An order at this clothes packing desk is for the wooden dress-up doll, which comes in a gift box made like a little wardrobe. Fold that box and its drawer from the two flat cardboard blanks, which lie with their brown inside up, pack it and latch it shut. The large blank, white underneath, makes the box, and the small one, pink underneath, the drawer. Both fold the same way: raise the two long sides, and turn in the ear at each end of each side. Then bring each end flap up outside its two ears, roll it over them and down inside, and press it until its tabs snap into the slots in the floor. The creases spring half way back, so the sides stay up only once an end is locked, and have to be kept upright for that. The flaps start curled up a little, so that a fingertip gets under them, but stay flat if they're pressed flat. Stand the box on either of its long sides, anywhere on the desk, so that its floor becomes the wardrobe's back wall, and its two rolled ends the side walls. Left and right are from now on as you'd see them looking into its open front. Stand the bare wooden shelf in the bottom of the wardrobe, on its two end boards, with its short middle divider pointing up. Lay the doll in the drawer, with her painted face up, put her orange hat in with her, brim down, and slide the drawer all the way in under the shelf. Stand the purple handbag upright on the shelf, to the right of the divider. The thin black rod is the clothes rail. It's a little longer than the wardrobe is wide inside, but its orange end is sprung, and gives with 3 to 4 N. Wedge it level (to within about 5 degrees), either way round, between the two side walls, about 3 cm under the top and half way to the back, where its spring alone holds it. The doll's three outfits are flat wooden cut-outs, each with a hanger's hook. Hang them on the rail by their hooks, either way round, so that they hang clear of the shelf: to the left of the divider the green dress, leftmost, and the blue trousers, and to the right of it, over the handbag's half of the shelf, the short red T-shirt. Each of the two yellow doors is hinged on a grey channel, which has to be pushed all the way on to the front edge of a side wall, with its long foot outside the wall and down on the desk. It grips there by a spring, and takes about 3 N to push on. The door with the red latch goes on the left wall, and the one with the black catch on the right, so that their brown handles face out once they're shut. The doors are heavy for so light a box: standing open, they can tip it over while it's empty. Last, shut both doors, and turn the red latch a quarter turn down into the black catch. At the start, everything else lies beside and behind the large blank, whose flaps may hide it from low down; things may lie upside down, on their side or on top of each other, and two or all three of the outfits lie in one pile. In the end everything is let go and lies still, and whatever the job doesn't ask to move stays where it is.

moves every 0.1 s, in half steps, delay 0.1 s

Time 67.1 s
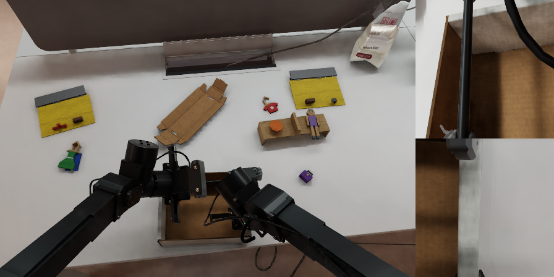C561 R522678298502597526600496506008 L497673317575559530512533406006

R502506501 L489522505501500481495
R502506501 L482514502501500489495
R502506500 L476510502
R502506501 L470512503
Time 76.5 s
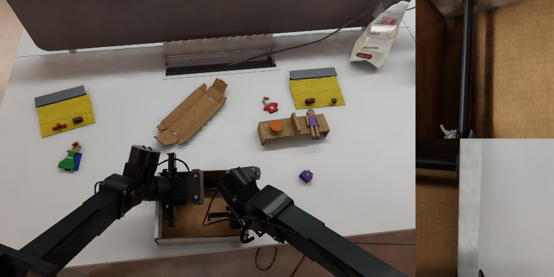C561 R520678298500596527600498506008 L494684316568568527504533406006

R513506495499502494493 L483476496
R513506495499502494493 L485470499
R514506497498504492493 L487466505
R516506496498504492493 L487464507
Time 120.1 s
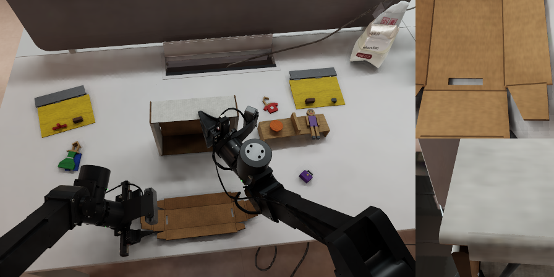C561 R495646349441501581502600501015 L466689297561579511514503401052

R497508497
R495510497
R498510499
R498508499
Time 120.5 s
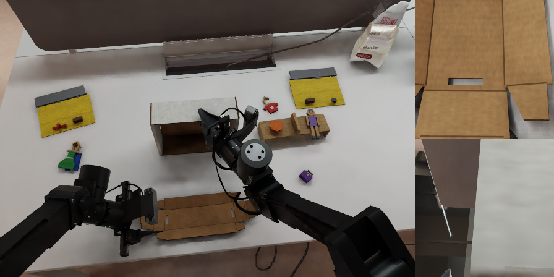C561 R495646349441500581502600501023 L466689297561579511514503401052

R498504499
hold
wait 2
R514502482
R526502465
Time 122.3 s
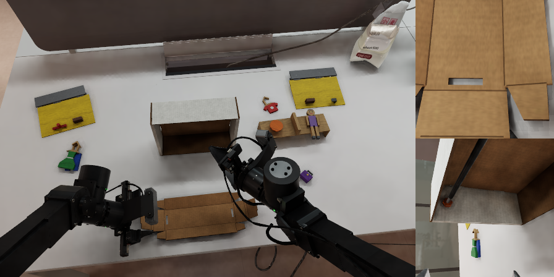C561 R503651323432534566538592492054 L466689297561579511514503401052

R510520465522470449508
R504510484558460436500
R501498498579452429500
R500492500585450427500
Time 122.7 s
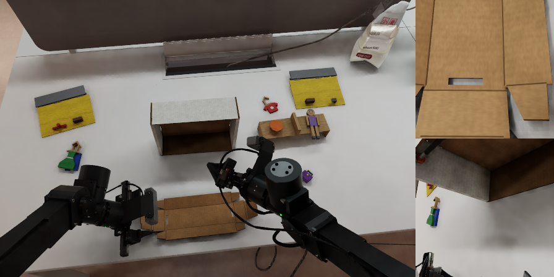C561 R505655317433545559565574517065 L466689297561579511514503401052

R500492500587448427500
R500490502587448427500
R500492502587448427500
R500490502587450429500
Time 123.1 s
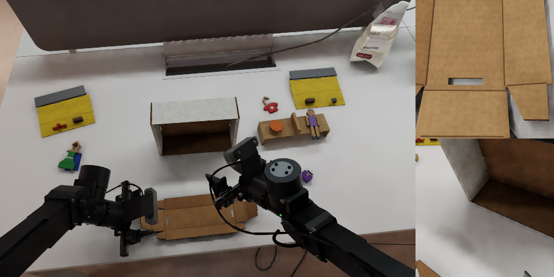C561 R505655317433545559574528562065 L466689297561579511514503401052

R500490502587450429500
R500490502587450429500
R502502483552458446514
R505514464518466463514
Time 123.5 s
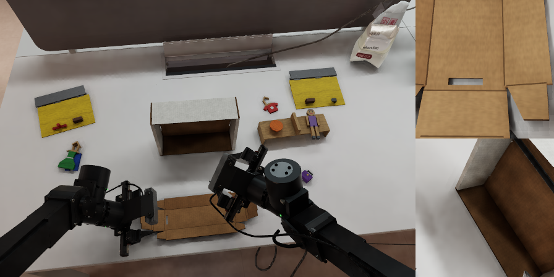C561 R505655317433545559541456580068 L466689297561579511514503401052

R508528451495472472508
R510534448490474478500
R508528457491478482509
R506522466493482487509
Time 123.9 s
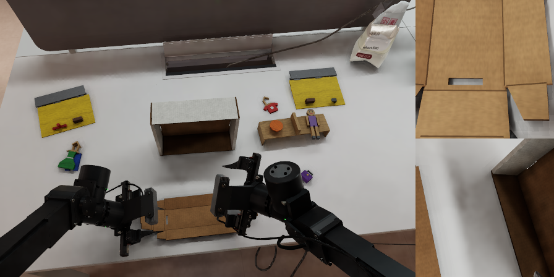C561 R506659310433555549520450584078 L466689297561579511514503401052

R507528463491482488505
R507528461491480488500
R507528463491482488500
R507524469492484492500
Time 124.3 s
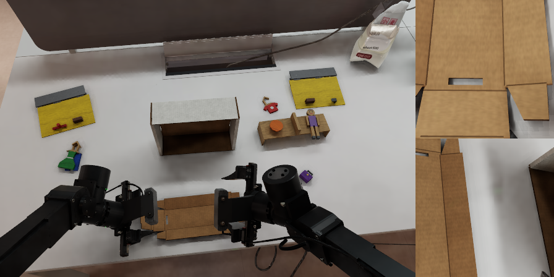C561 R507665302433565536504455589087 L466689297561579511514503401052

R504522474494488493500
R503520479495490495500
R504518483495492495500
R502514483495492497500
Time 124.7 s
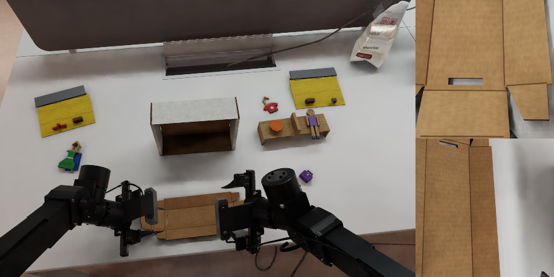C561 R508668299434568530497457590087 L466689297561579511514503401052

R502514483493492498500
R502514483493492498500
R502514483493492498500
R501508489496494499500
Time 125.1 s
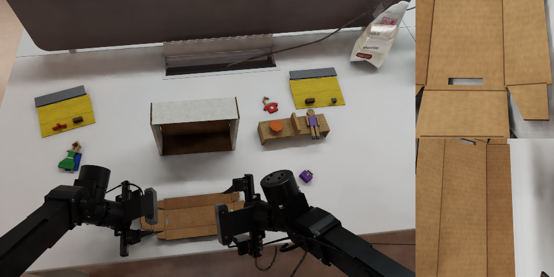C561 R509671296434571525491459591087 L466689297561579511514503401052

R500504494
R501502496
hold
hold
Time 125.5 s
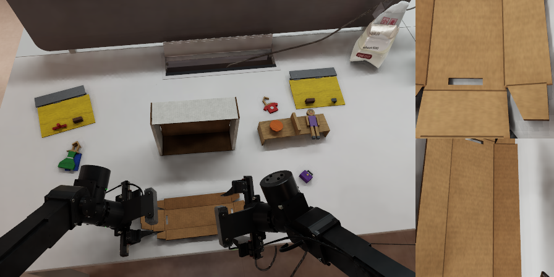C561 R509672295434571524490460591087 L466689297561579511514503401052

R499528502506498500500
R498556507515498502500
R497552511513498501500
R496528517511500501500
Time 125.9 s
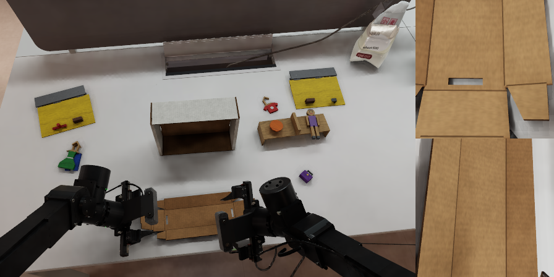C561 R509679295433570524488458590087 L466689297561579511514503401052

R495504522507500502500
R499500521
R498492523491502498500
R498484523481500497500
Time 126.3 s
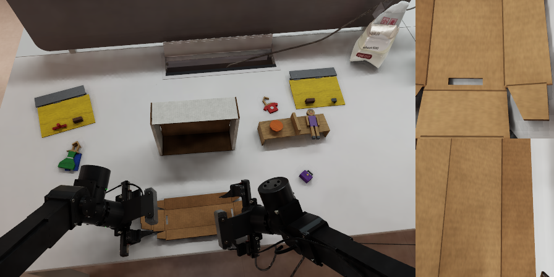C561 R508681298433569526488456589087 L466689297561579511514503401052

R499486521475500498500
R499492521477502498500
R501498522478502495500
R502498524478504495500
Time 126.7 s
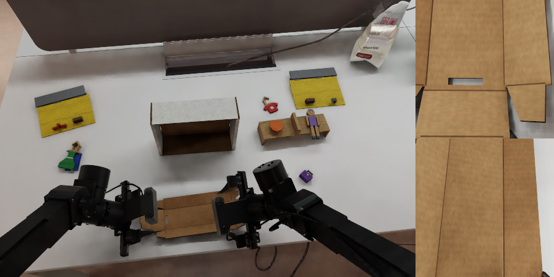C561 R507680300434574512486472595088 L466689297560579511515502401052

R500498525479504497500
R502502524477504498500
R501504522476502496500
R500504518476502496500
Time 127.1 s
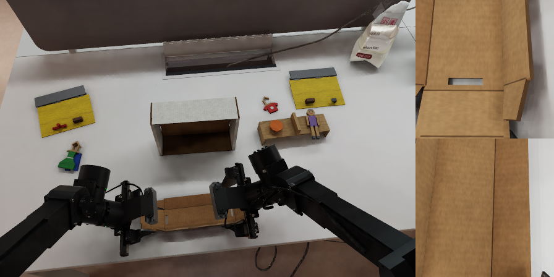C561 R507681303436577499486489598088 L466689297561579511515503401052

R501516512476502496500
R502528508477502498500
R504520499485502498491
R507510494495502497491
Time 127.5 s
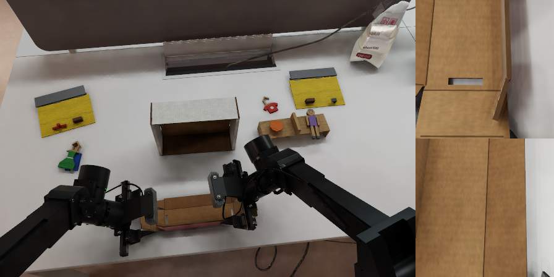C561 R506684305437577487486505599086 L466689297561579511514504401052

R505490495506502499488
R505480497512502499492
R505480497512502499486
R505486495510502500487
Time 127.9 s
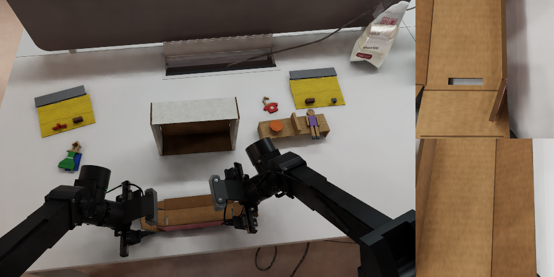C561 R507683303437577489486503599075 L467689297561579511513503401052

R506500490508502498500
R506510490506504499504
R505508495
R503508497
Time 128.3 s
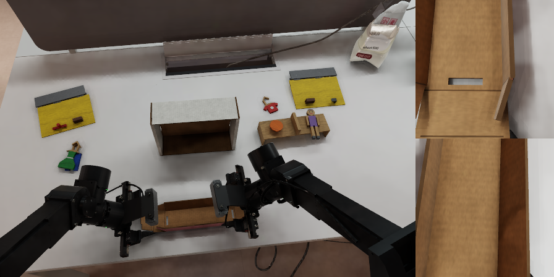C561 R507683302436576493486498599067 L467689296561579511513503401052

R502512500
R502516500
R502518500
R504520499
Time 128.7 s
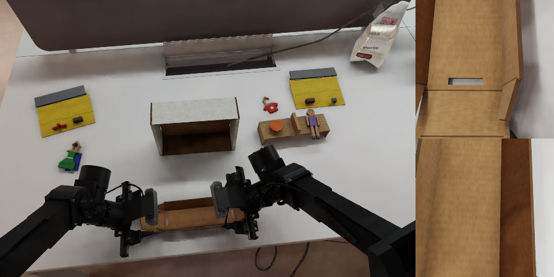C561 R507684302435576494487496599072 L467689296561579511514503401052

R503516497
R503510497
R503508497
R503508497
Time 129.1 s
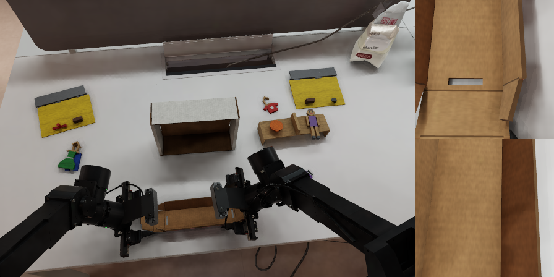C561 R507686302435576494487496599072 L467689296561579510514502401052

R503508497499500496460
R503506497499500496460
R504506499501500496460
R505506505503502495460
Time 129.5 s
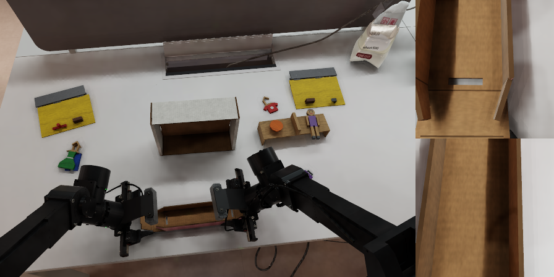C561 R507686301435576493486498599053 L466689297561579511515502401052

R505506505503502495460
R503504505501500498460
R503504505
R503504503
R503504503
R503504503
R503504503
R503504503
R503504503
R503504503
R503504503
R503504503
R503504503
R503504503
R503504503
R503504503 L500500500500500500514
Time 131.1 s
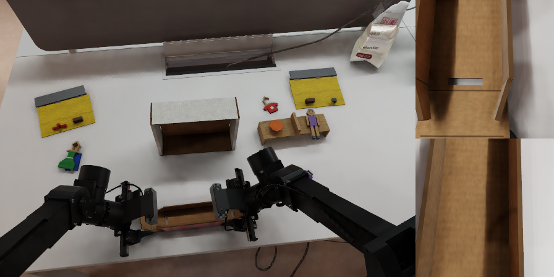C561 R507686301435576493486498599053 L466689297561579511515502401052

R503504503 L500500500500500500511
R503504503 L500500500500500500509
R502504501 L501502496
R504504501 L500502494
